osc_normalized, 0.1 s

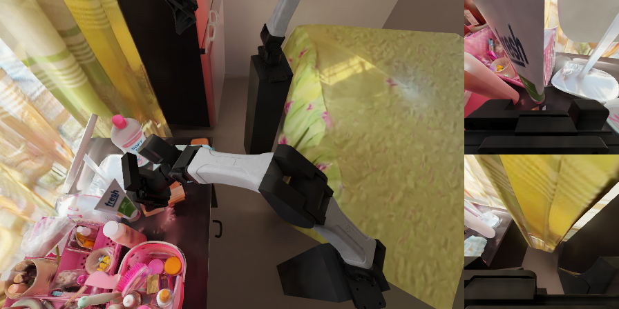R 335 -381 229, 73 1 -69, 1 -100 0, 74. L 510 109 29, 79 17 -59, 13 -98 -12, 38. Camera 323 366 714, -10 -46 -88, -98 21 0

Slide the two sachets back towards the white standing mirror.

[0.000, 0.000, 0.000, 0.000, 0.000, 0.000, -1.00, -0.001, -0.002, 0.002, 0.000, 0.000, 0.000, -0.03]
